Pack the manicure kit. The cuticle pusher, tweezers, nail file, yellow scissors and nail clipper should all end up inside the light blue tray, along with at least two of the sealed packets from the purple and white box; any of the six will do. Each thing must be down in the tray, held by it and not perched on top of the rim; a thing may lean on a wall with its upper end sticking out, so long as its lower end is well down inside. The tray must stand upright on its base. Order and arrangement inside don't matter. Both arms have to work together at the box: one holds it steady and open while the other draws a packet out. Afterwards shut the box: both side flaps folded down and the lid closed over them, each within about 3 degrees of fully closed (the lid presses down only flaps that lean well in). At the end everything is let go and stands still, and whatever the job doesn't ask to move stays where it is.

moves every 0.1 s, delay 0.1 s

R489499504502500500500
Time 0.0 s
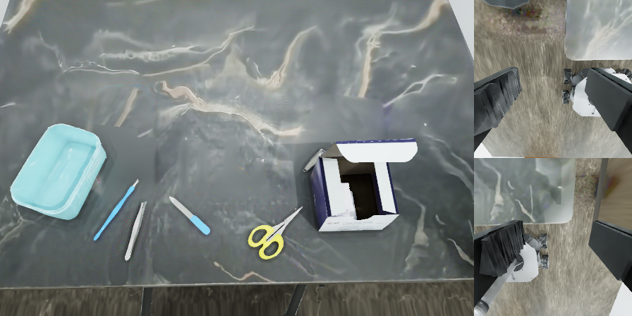C565 R604603269501600505600499499072e612586228 L379604261498600497600502500071e371587224

R478497509505500500500
R464496514507499500494
R454495517509499500494
R449495519510499501492
R448495519510499501494e472501504
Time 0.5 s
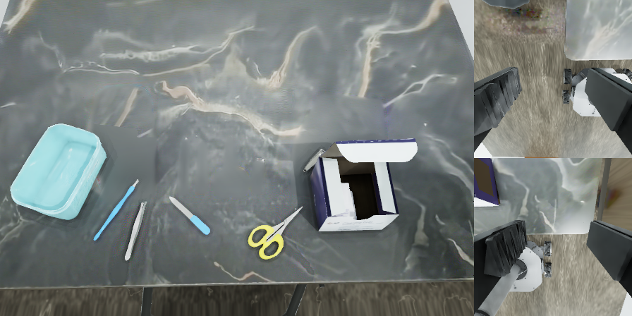C565 R588602274501599515600499501065e601588229 L379604261498600497600502499071e371587224

R448495518510499500493e474500504
R449495517510499500494
R448495514509499501493
R449495512509499501494
R460495509507499500495
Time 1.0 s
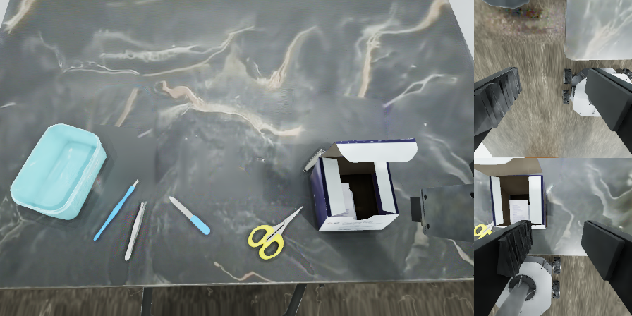C565 R560600282499594533600500503054e586588229 L379604261498600497600502499071e371587224

R471496506505499500500
R486498504
R498499501
R502499501
R502498502
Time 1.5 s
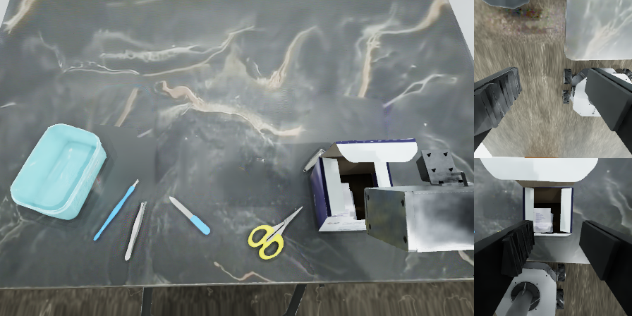C565 R549600284498592539600500505051e579588227 L379604261498600497600502499071e371587224

R502498502
R501499502
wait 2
R497500506500501500489 L506500504502503501500
R493500511500501500489 L512501508504506502500
R490500518500500500483 L519502512505510502500
R489500523500500500485 L525503515507513503500
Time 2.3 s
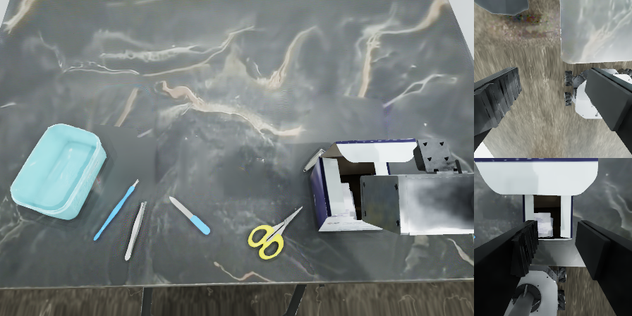C565 R548600288499592539600500503037e578587229 L382605264496600501600504493071e372587225

R493499528500500500486 L529503518508515504500
R496499532500500500490 L531503520509517504500e499497503
R497499532500500500492 L532503520509517505495e499496503
R499499530500500500494 L531503519509516505495
R499499528500500500493 L533503518509517504500
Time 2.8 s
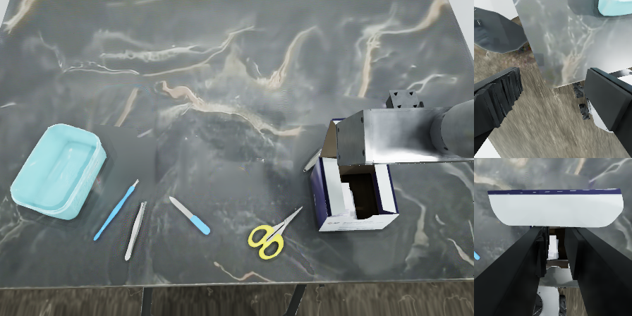C565 R544600303499592539600500504017e575582235 L398606274492598519593514466068e374586226

R500499527500500500495 L534503517509517505500
R500504506496500500500 L535502515510517505500
R500508484492500500500e492500497 L536501513510517505500
R500514470488500500494e492503493 L536502511509517505500
R499520462485500500494 L537501510509517504500e511502499
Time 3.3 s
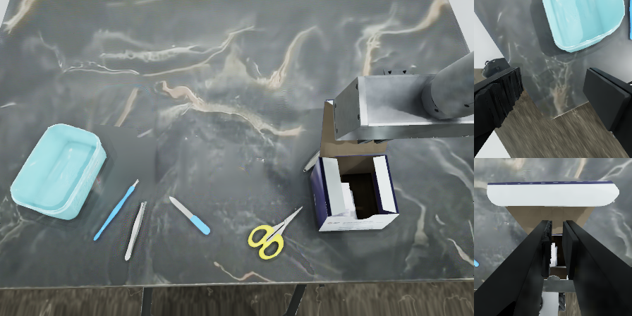C565 R544602306500595531600499503009e573578239 L417608283493592539577530443067e376585228

R500532474485500500500 L538500507509517504494e512503498
R500543487484500500505 L539501505509517504494
R500541492485500500507 L538501505510517505500
R500534495488500500505 L538500505510516505500
R500518498494500500515 L538500504509516504500
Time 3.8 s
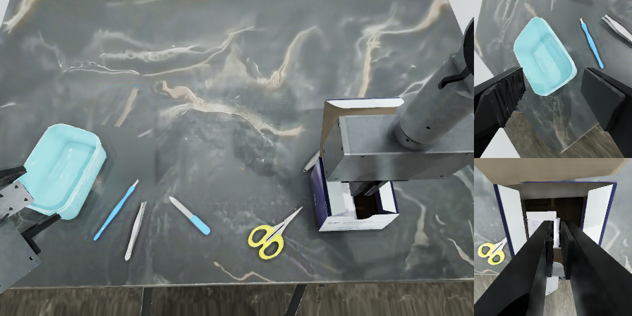C565 R545620295500600504600500503009e572579237 L437608287501583555553547429062e381585228

R500504499499500500514 L538500504509517504500
R500494500501500500510 L538500504509517505500e509501501
R500490500501500500507 L538500505509516505500e510501501
R500488501501500500508 L539500504509516504494
R500488501501500500507 L538500505510516504494
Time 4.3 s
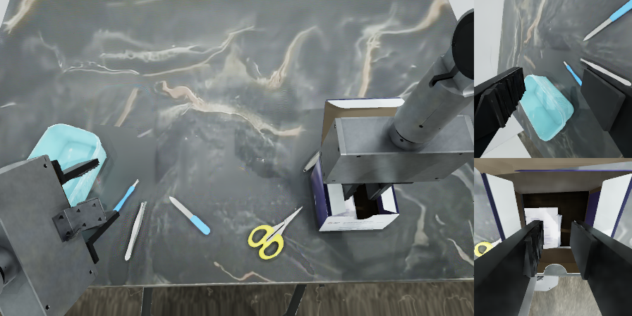C565 R544620295500600502600500503032e572578238 L458608290514573566525562426060e385584230

R500489501501500500509 L538499505510516504500
R499489500501500500507 L538500504509517505500
R499490500501500500514 L538500505509517505500
R500491501501500500513 L538499505510516504500
R499493501500500500515 L538499505510516504500
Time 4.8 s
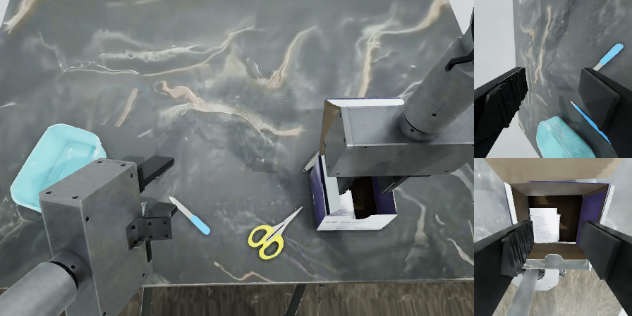C565 R544615295500600503600500503051e571577239 L477607292530564571500574433057e388581234

R497493500500500500511 L538500505509516504500
R493495500 L537500505509516504494
R491498500 L537499505510516505494
R491500500 L537499505510516505500
R492502500 L537499505509516504500
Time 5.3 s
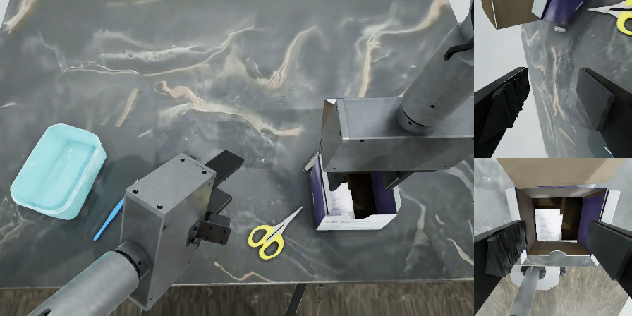C565 R542612295500600504600500503066e570575240 L500607295549553569474584453052e392576239

R493503500 L534500500509516504500
R494503500 L532501495510516504500
R498501499500500500491 L528503486509516504500
R501499499500500500491 L524503479509516504500
R504498499500500500481 L519504475509515504494
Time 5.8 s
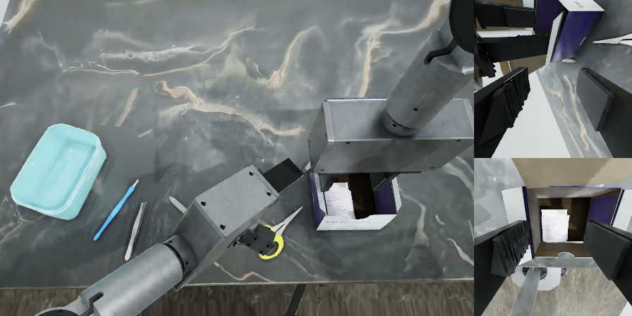C565 R539613295500600504600500503060e568575240 L517608291565546560457588479052e396572243

R505497498500500500483 L515505474508513504494
R505496499501500500476 L511504480506510503500
R505496499501500500480 L509502486504507502500
R505497498500500500478 L504501493502503501500
R506497499500500500483 L501500498
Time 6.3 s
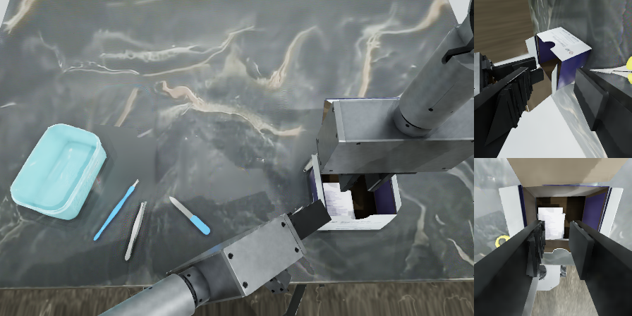C565 R542611294500600504600500503021e569575240 L524610281573544552450587497046e397571244

R504497499500500500486
R503498499500500500490
hold
hold
hold
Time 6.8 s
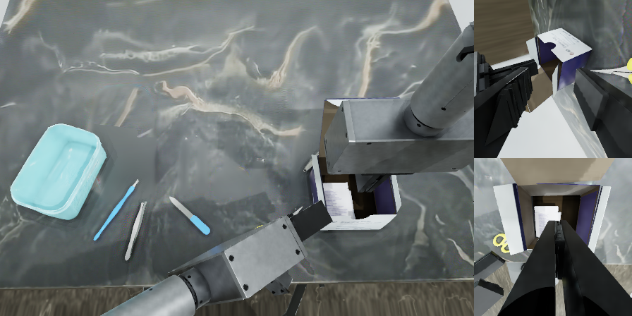C565 R543610294500600505600500503000e570576240 L524609281573544552450587498046e397571244

hold
L503504503500501500494
L507508506500501500494
L508509509500500500491
L509509508500501500492
L508509508500501500491
L507508508500500500493
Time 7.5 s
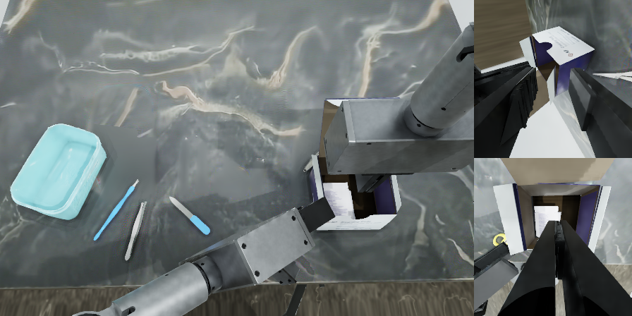C565 R543610294500600505600500503000e570576240 L527614284574544551450586499033e400572243

L504504504500500500489
L501501501500500500490
hold
hold
hold
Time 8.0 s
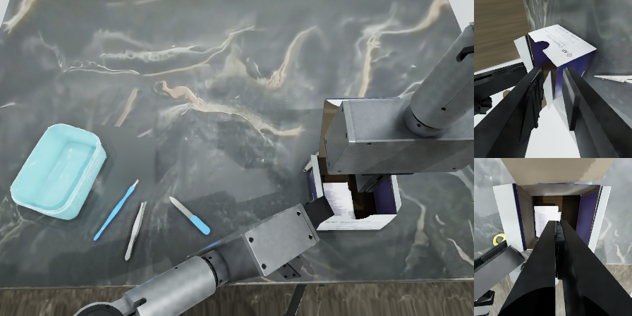C565 R543610294500600505600500503000e570576240 L529615286574544550450586499020e401572243

hold
L500500500500500500490
L500500500500500500490
hold
hold
hold
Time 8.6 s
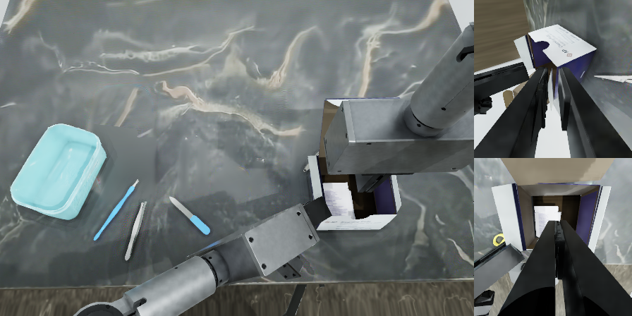C565 R543610294500600505600500503000e570576240 L529615286574544550450586499011e401572243

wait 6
L500500500500500500495
L500500501500500500495
hold
hold
hold
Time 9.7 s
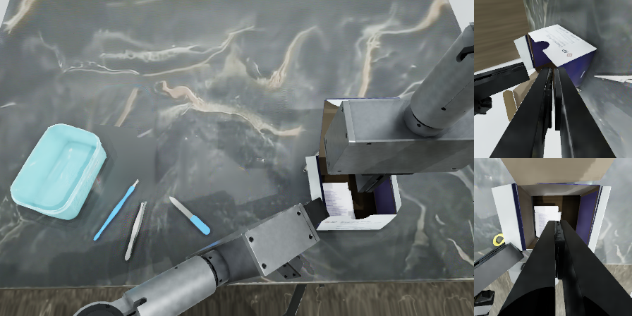C565 R543610294500600505600500503000e570576240 L529615286574544550450586499002e401572243

hold
L500500500500500500496
hold
hold
hold
hold
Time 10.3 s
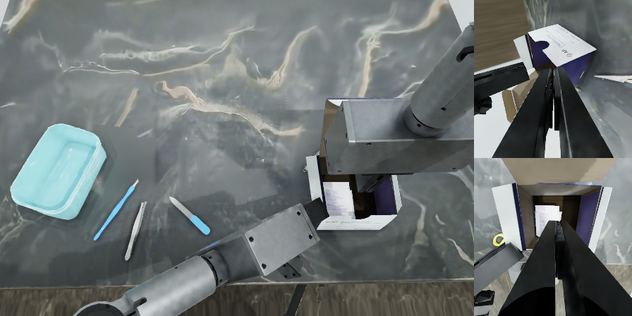C565 R543610294500600505600500503000e570576240 L529615286574544550450586499001e401572243

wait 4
R498509502
R497519504499502500500
R497530503497503500500
R497537502497502500500
R499533500497501500500
R500525499
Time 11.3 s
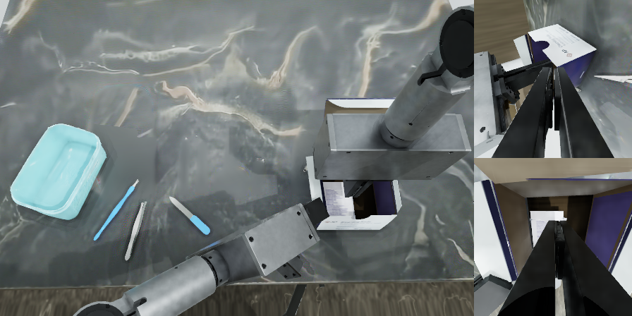C565 R542623296500600502600500500000e571578238 L529615286574544550450586499001e401572243

R501515499
R501509498
R500505500
R500503500
R503501500
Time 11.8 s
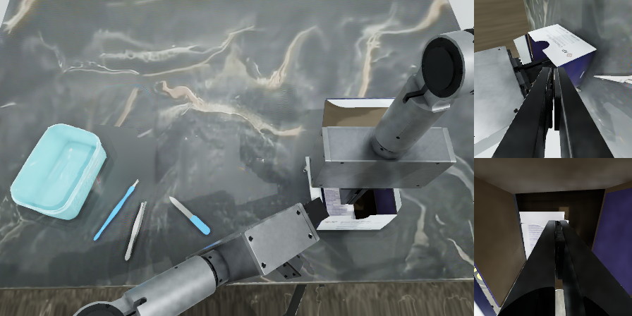C565 R543629296500600501600500500000e571580236 L529615286574544550450587498001e401572243

R506501499
R508501499
R509500500
R508500500
R506501500
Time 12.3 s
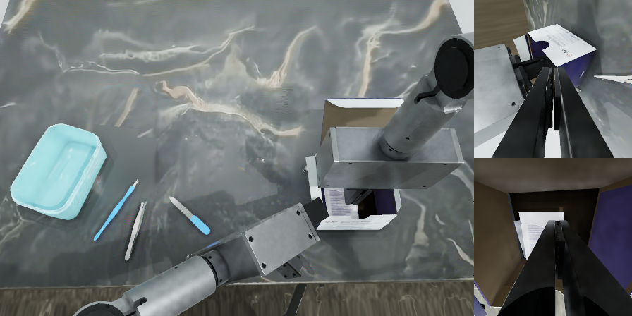C565 R545629296499600501600501500000e573580236 L529615286574544550450587498001e401572243

R503496500
R501490500
R497485500500500499520
R493482501501500500520
R493483501502500500540
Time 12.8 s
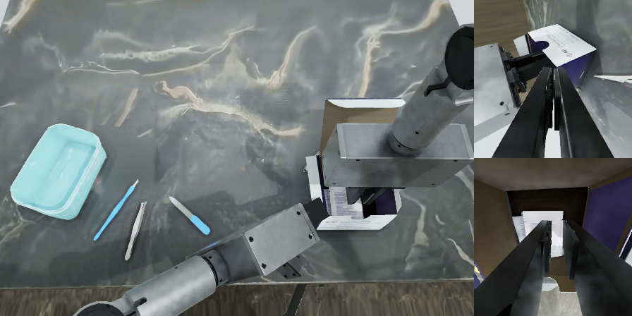C565 R546625295500600500600500500017e573579237 L529615286574544550450586499001e401572243

R495487501501500500540
R497493501501500500517
R499498501
hold
hold
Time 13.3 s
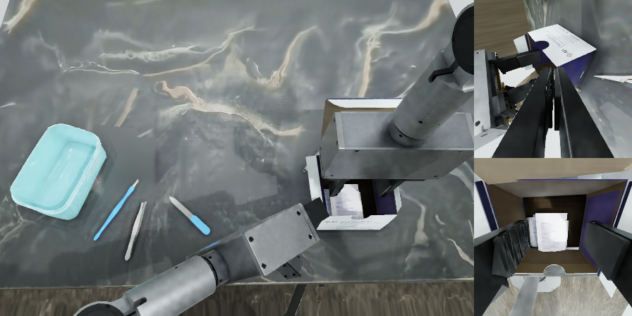C565 R544620296500600502600500500060e571578238 L529615286574544550450586499001e401572243

hold
R497508499498499500500
R494517499
R495520499
R498520498
R500514499
R501507499
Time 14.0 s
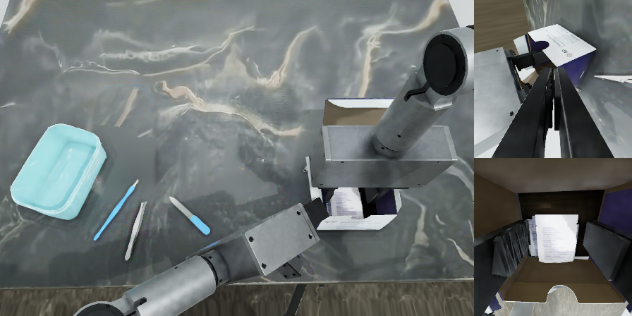C565 R543627296500600501600500501060e571579236 L529615286574544550450586499001e401572243

R500504500
R500505500
R500504500
hold
R500501499499500500478
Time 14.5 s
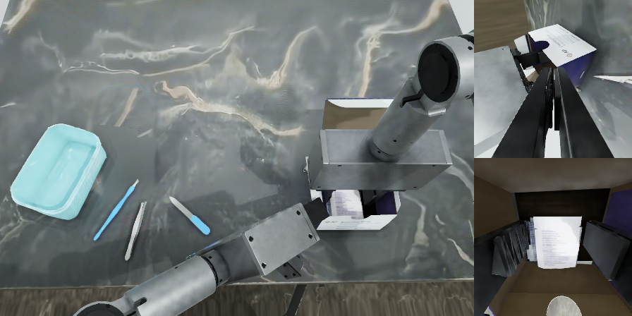C565 R542630296500600501600500501060e571580236 L529615286574544550450587498001e401572243

R500501499499500500478
R500500500500500500492
R500500500500500500494
R500500500500500500494
R500500500500500500494
R500501500500500500504
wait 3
R501489504
R502479509
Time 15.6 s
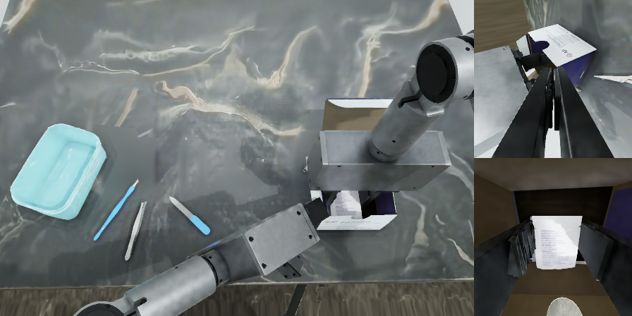C565 R542630295500600500600500501045e571580236 L529615286574544550450587499001e401572243

R503465509504500500500
R504454507507500500500
R503458505508500500500
R502465503507500500500
R501481501503500500500
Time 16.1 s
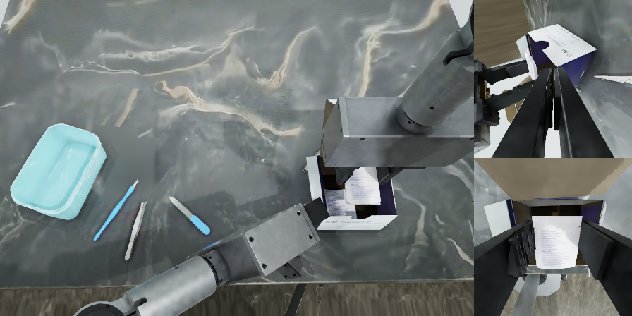C565 R544612298500600508600500501045e571576240 L529615286574544550450587499001e401572243

R500494502
hold
hold
hold
R497499497499503501500 L500500500500500500514
R494499493497506503500 L500500500500500500509
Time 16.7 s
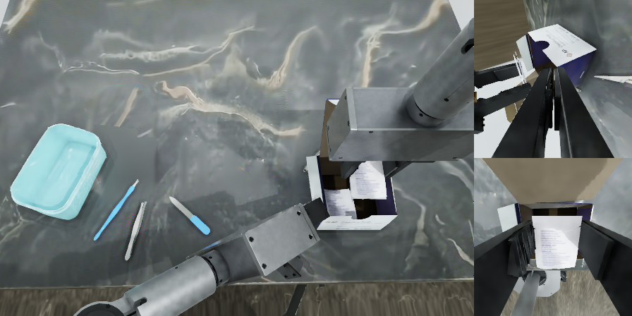C565 R544609298500600510600500500045e570575241 L529615286574544550450587499005e401572243

R491497490494510505500 L489493492500500500516
R487496487491513506500 L477486484500500500514
R484496485490515506500 L473484486492495497512
R483496484490516507500 L475484489484491493508
R482495484490516507500 L481484493478488490507
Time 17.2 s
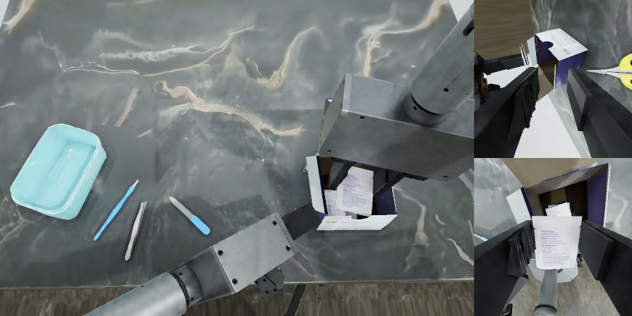C565 R539607292492600496597507476045e567573241 L521609280574545550453588490032e394572243

R482495485490517507500 L484487496475485489505
R483495487489517507500 L486486497474484489506
R482496488489516507500 L486486497473485489505
R481496491490516507500 L486485496474485488507
R479495492489516507500 L486485497474484488506
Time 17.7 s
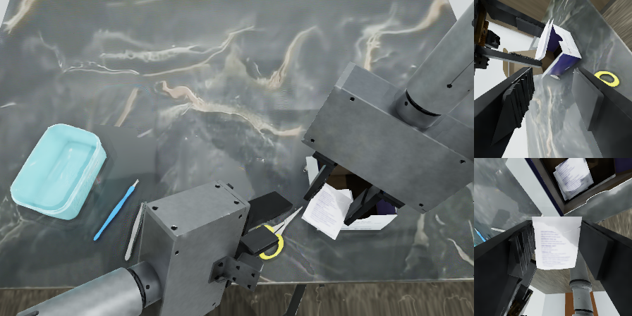C565 R529605284476595482583511445045e566572242 L512602279570554548481578440044e389574241

R478495493489516507500e498499499 L486486496473485488507
R479496496490516507500 L486485497474485488505
R477496497490517507500 L486485497474485489506
R476496497489517507500 L487485497474485489505
R478496498490515507500 L487485497474485489507e503511489
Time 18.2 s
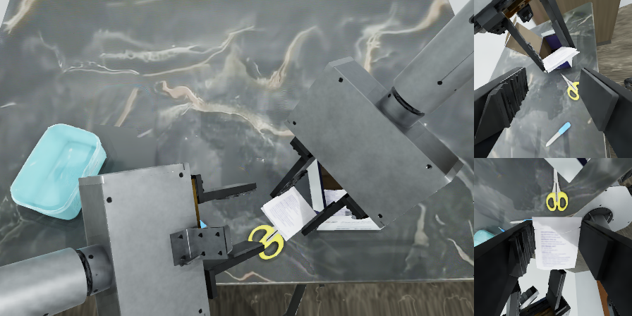C565 R517602282457587475560507420045e563571240 L504594277569560540518539410056e387578238

R480497498491513506500 L487486497475485489505e504512488
R485498498493510505500 L490488497480488490500
R489498499495507504500e505505498 L492491498485491493500
R495499499498504502500e507504500 L496496499492495497500
hold
